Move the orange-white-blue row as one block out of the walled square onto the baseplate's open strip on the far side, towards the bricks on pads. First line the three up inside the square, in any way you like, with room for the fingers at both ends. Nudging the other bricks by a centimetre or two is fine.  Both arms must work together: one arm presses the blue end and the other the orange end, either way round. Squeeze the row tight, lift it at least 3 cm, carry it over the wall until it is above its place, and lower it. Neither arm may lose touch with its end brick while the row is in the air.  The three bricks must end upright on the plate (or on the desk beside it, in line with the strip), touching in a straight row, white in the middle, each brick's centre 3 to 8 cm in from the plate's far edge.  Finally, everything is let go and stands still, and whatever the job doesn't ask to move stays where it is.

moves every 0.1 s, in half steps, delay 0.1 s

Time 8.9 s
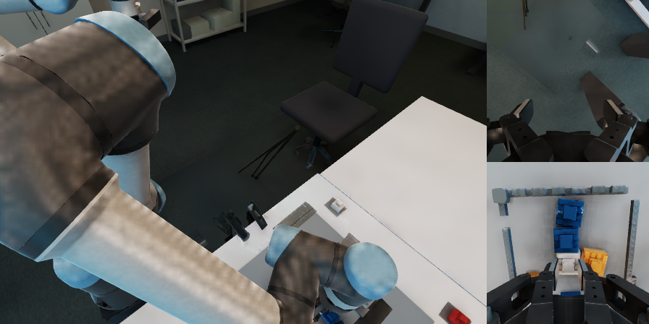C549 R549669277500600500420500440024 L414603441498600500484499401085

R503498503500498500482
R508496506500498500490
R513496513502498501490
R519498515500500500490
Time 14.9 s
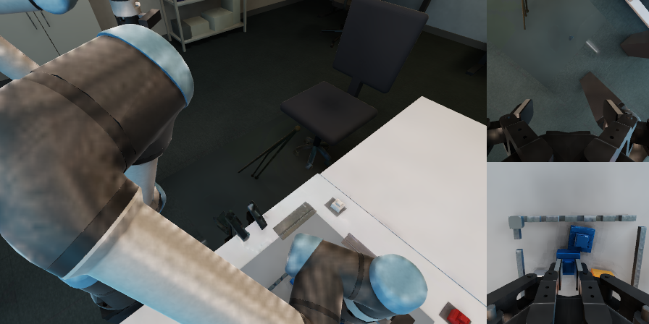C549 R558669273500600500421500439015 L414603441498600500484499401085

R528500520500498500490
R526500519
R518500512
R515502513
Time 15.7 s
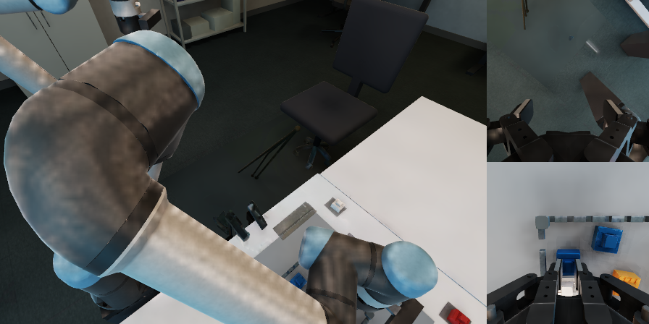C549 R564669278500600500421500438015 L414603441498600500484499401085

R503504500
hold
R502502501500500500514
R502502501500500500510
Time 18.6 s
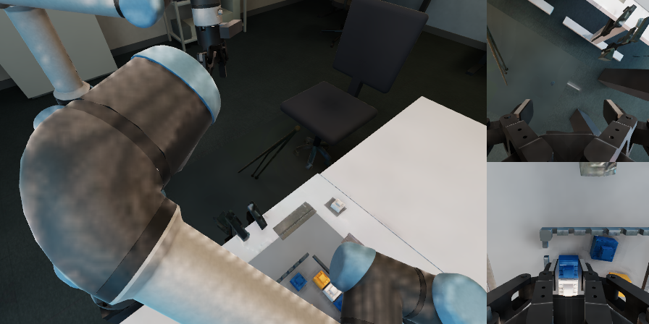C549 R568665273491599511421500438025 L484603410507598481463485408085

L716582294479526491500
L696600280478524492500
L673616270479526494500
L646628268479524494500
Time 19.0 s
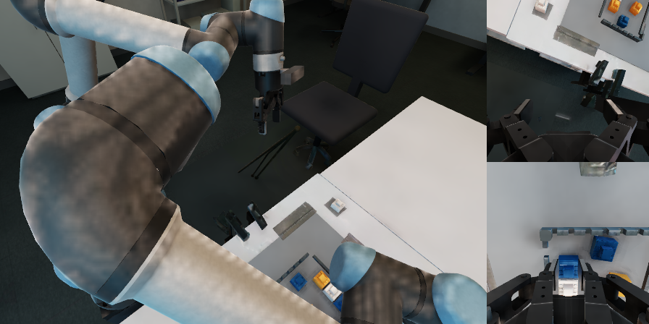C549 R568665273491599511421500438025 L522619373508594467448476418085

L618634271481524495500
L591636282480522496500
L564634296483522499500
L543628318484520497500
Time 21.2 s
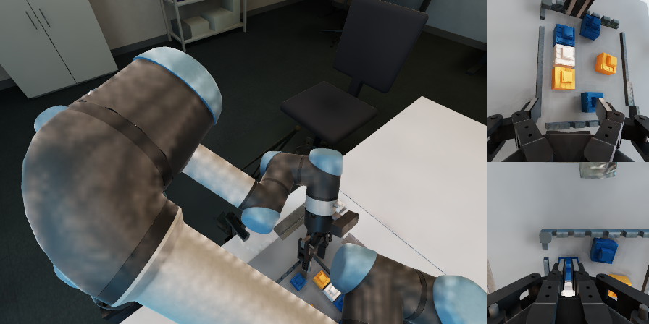C549 R568665273491599511421500438005 L547667300500584446428463442060

R506516492 L499508494500500500460
R506516492 L501508496500500500460
R505516497 L500508497500500500473
R505518497 L501510498500500500488
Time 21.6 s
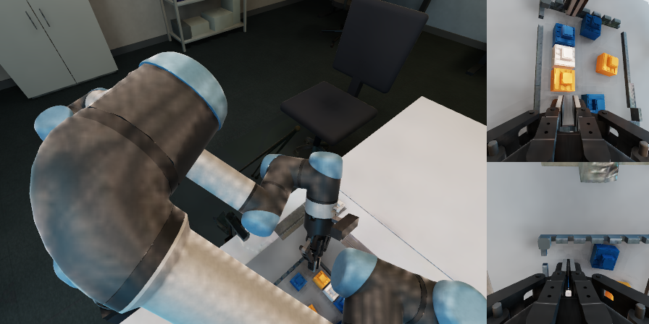C549 R569668271492599511421500438001 L547669299500584446428462442007

R504518498 L500512497
R501518498 L500514500
R500518500 L500514500
R500516500 L500512500
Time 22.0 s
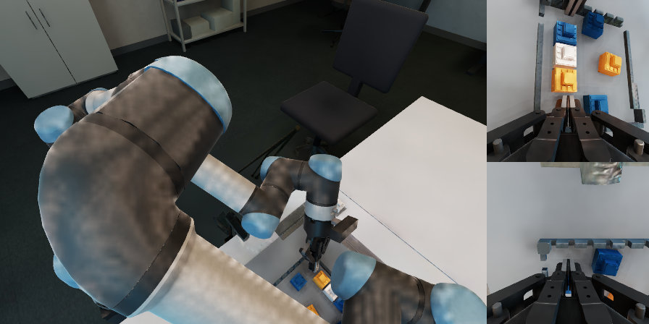C549 R570670271492599511421501438001 L548671298500584446428463442001

R499516502 L500512500
R497514503 L500510500
R497514503 L501508498
R496512505 L503506497
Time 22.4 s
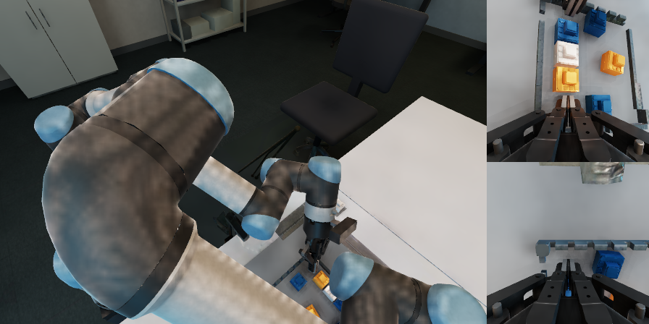C549 R569671271492599511421501438001 L548672298500584446428462442001

R495510506 L504504495
R494508508 L504502495
R498506506 L503502497
R499504504 L503502497
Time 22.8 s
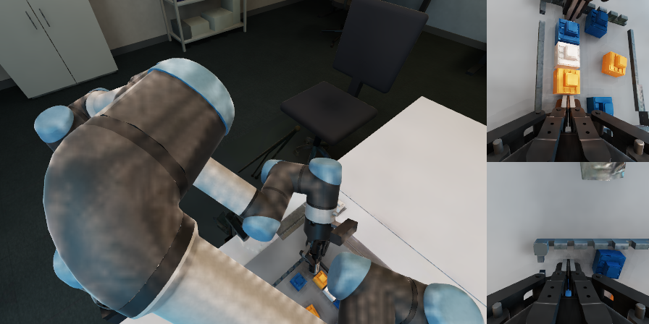C549 R569673272492599511421500438001 L548673297500584446428462442001

R499502504 L503502497
R498502506 L504500495
R498502506 L504500495
R498502506 L504500495
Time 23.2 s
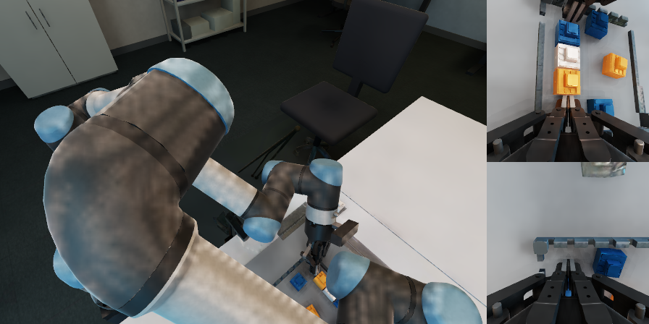C549 R568673272491599511421500438001 L549673297500584446428462442001

R498500506 L503500497
R498500506 L503500497
R498500506 L503500497
R495500506 L504500495
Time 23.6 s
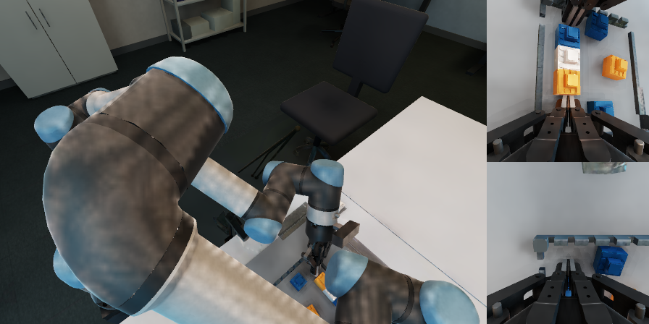C549 R568673273492599511421500438001 L549673296500584446428462442001

R494500508 L504500495
R494500508 L503500497
R495502509
R495504509
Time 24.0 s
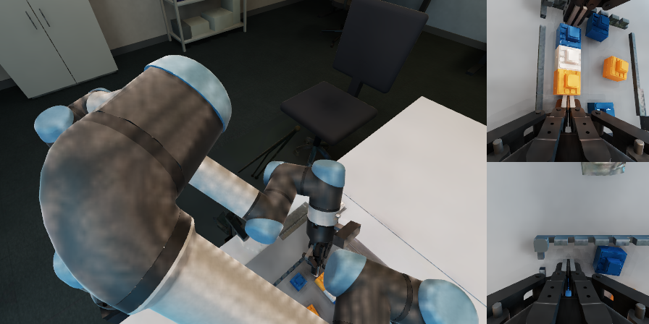C549 R568672273493599511421501438001 L549673296499584446428462442001

R495504509
R494504508
R492504509
R494504508
R495504509
R495506509
R495502509 L500496497
R494498508 L500492497
R494488508 L500478497
R495480509 L500464497
R496470507 L503448497
R496464507 L504440495
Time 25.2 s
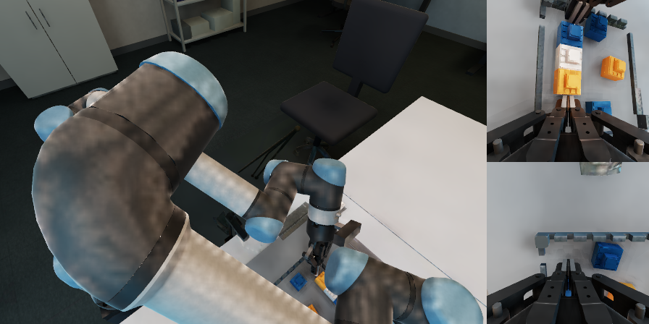C549 R568669273492599511421500438001 L549671296499584447428462442001

R498464506 L504440495
R499470507 L505442497
R501482508 L507452498
R502488510 L508460499
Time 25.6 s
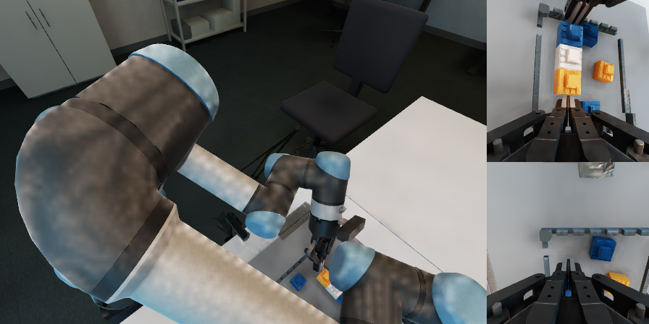C549 R568664273492599511421500438001 L549665296498585447428462442001

R500494510 L507470498
R498496509 L507472498
R498500509 L504474498
R498500509 L504476498
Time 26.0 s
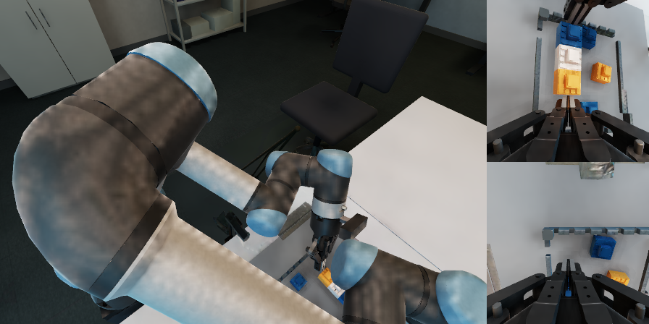C549 R568662273492599511421500438001 L549664297498585447428462442001

R498502509 L504476498
R496502507 L505478497
R496502507 L505478497
R496502507 L504478498
R496502507 L504482498
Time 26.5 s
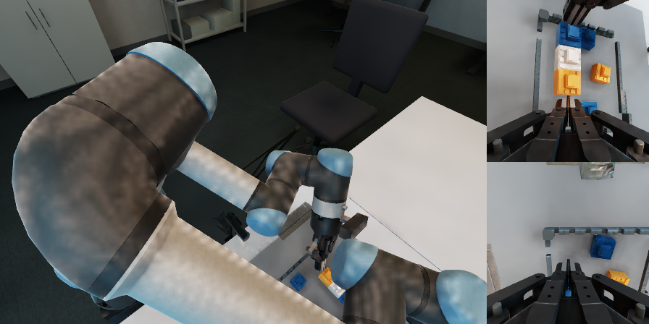C549 R568662273492599511421501438001 L550663297498585447428462442001

R496502507 L504482498
R501502511 L509482502
R506502518 L514482509
R512504523 L520482514
R517506527 L522488518
R518506528 L523490519
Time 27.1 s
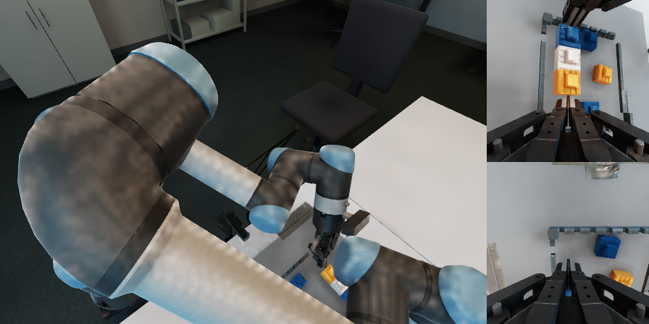C549 R570662275493599510421501438001 L552662298499584447428462442001

R519506531 L525492520
R518506528 L525494520
R520506529 L525496520
R520506529 L523496519
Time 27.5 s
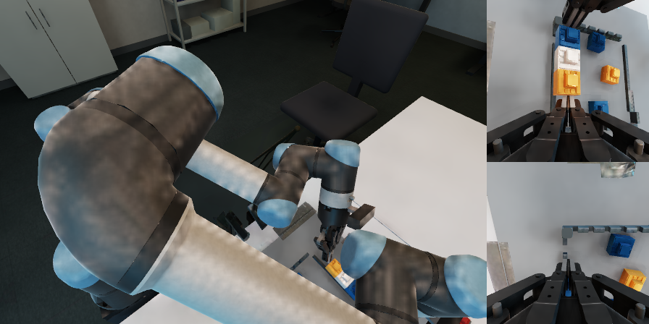C549 R574662279493599510421501438001 L555661302499584446428462442001

R519506531 L525494520
R517506530 L525494520
R517506530 L523496522
R519506531 L522496521
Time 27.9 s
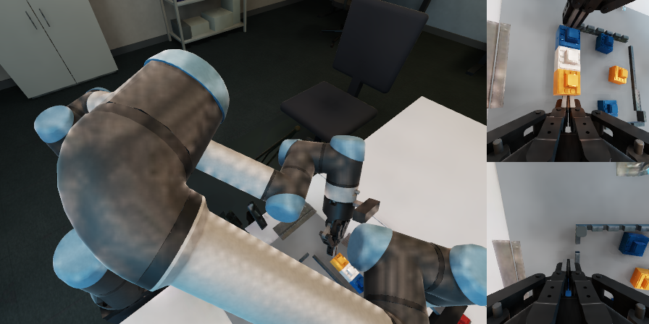C549 R578662282493599510421501438001 L559661306499584446428462442001

R519508531 L522496521
R520506529 L523496519
R518506528 L525496520
R518506528 L523496519
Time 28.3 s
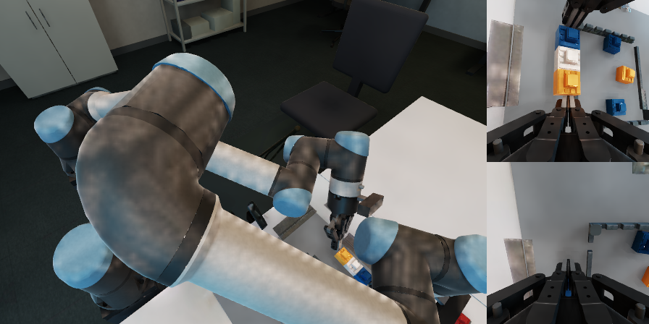C549 R582662286492599511421501438001 L563661310499584446428462442001

R516508528 L522496518
R511512522 L514502511
R504516517 L509506508
R498524512 L503514503
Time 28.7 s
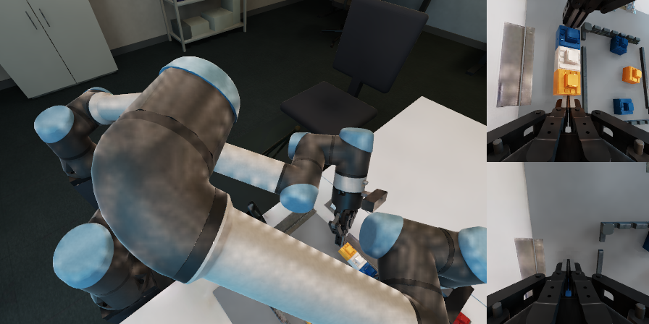C549 R585662289492599511421501438001 L566662313499584446428462442001

R498526512 L503518500
R498528509 L501518498
R497526510 L501518498
R495526509 L500516500
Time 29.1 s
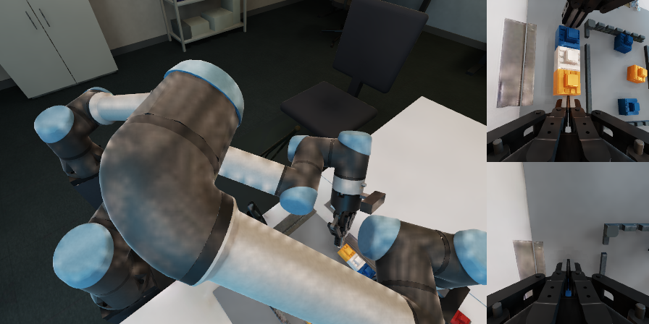C549 R585665289493599511421501438001 L567664313499584446428463442001

R495524509 L500516500
R495524509 L500514500
R495518509 L500512500
R495518509 L500510500
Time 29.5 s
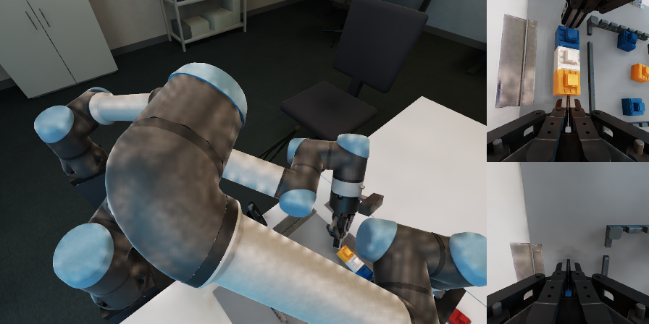C549 R585668289493599511421501438001 L567667313500584446428463442001

R495518509 L500510500
R495520509 L500512500
R495518509 L500512500
R495518509 L500510500
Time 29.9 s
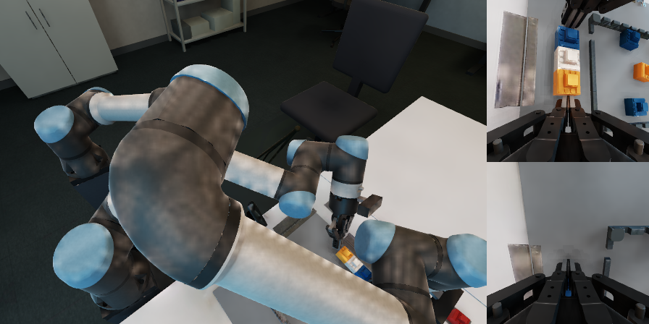C549 R585669289493599511421501438001 L567668313500584446428463442001

R495516509 L500508500
R495516509 L500508500
R495516509 L500508500
R495516509 L500508500
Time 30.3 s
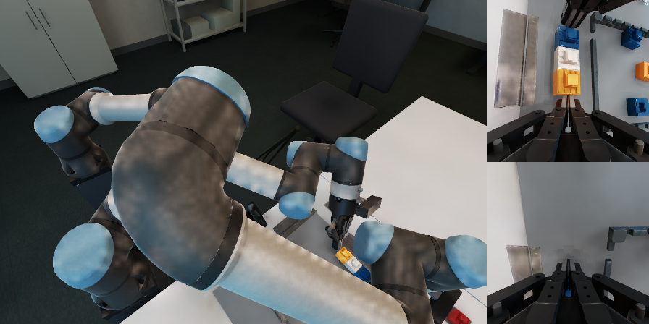C549 R585671289493599511421501438001 L567670313500584446428463442001

R495516509 L500508500
R495514509 L500508500
R495516509 L500508500
R495514509 L500508500
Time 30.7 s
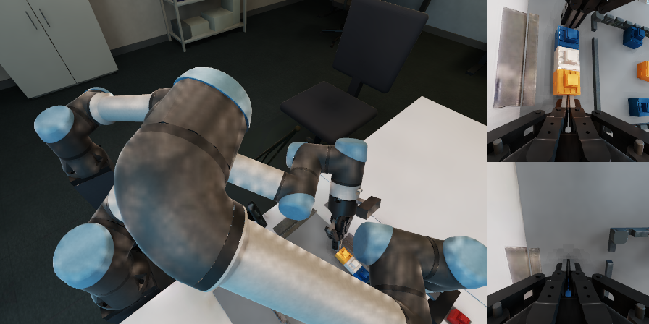C549 R585671289493599511421501438001 L567671313500584446428463442001

R495516509 L500508500
R495514509 L500508500
R495516509 L500508500
R495514509 L500508500
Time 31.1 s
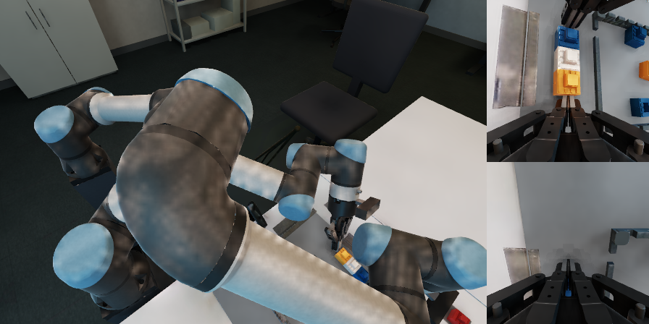C549 R585672289493599511421501438001 L567672313500584446428463442001

R495512509 L500506500
R495510509
R494510508
R494510508
R495510509
R495508509
R495508509
R495508509
R496508507 L499506502
R496506507 L497512503
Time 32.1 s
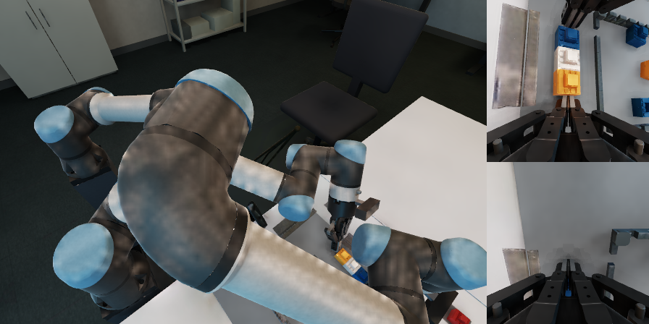C549 R585673289493599511421501438001 L567672313500584446428463442001

R499508504 L496510505
R500508503 L496502505
R504506498 L495500509
R504504495 L493500512
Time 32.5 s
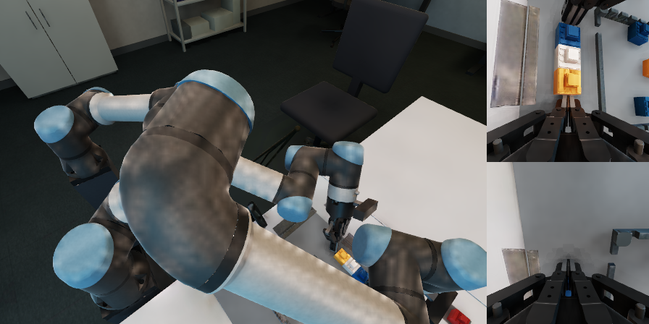C549 R585673289492599511421500438001 L566674313500584446427463442001

R506494492 L491490514
R506484492 L491480514
R509458492499500502540 L493452515500500500540
R509436492500500500540 L494430516500500500540
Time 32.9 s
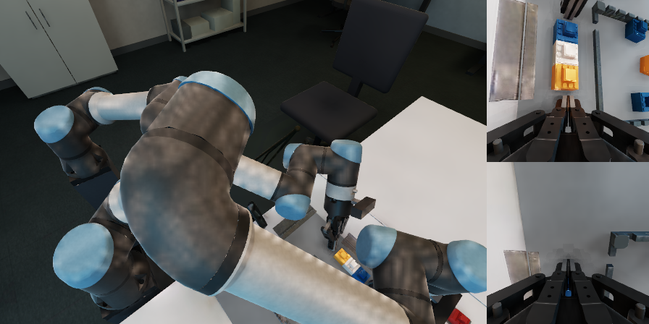C549 R586672288491599511421500438002 L565672314499584446428462442002

R508426491500500500540 L496416515500500500540
R506428492500500500540 L498420512500500500540
R505444494500500500540 L500432510500500497540
R507458495498500499540 L502446510500500497540
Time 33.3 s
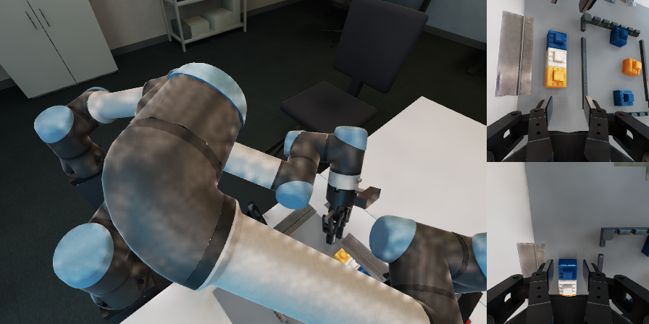C549 R587660287491599511421500438043 L563661315498584446428462442045

R505478497498500499537 L502464507500500497533
R504488498498500499525 L503476505498500499521
R501496498500500500514 L502486507498498499509
R501496498 L503486505
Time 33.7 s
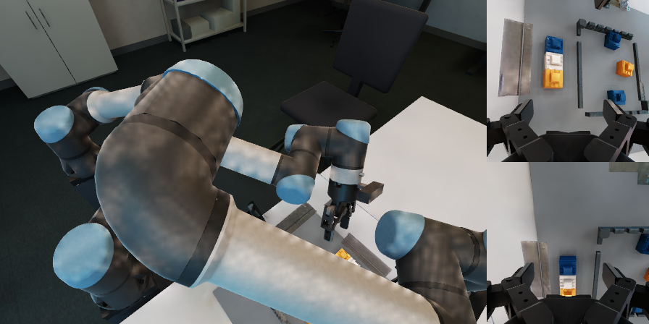C549 R587656287491599511421500438085 L563657316498584446427462443085

R501496498 L503488505
L503486505
L501492506
L500494503
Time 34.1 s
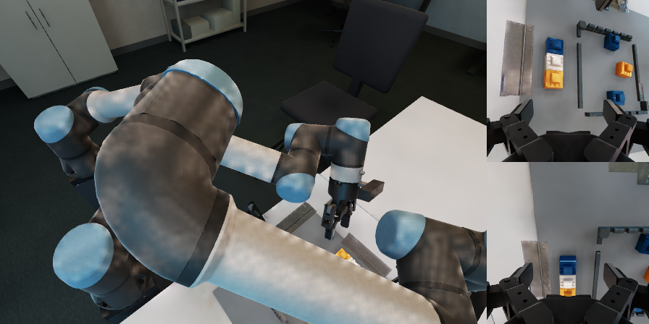C549 R587656287491599511421500438085 L564656316499584446428462442085

hold
hold
hold
hold
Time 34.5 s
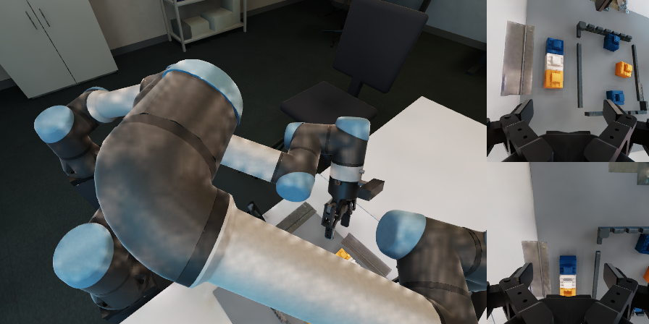C549 R588656286491599511421500438085 L564656316499584446428462442085

hold
hold
hold
hold
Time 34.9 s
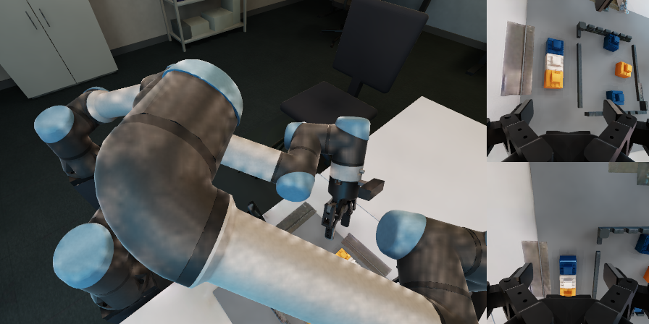C549 R588656286491599511421500438085 L564656316499584446428462442085

hold
hold
hold
hold
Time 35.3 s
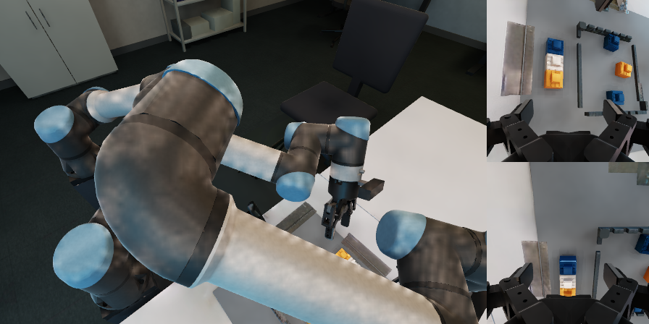C549 R588656286491599511421500438085 L564656316499584446428462442085

hold
hold
hold
hold
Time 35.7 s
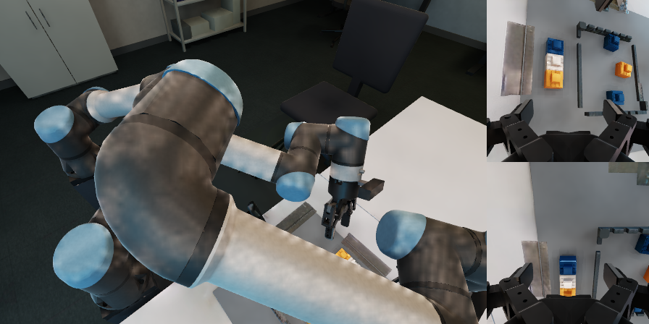C549 R588656286491599511421500438085 L564656316499584446428462442085

done
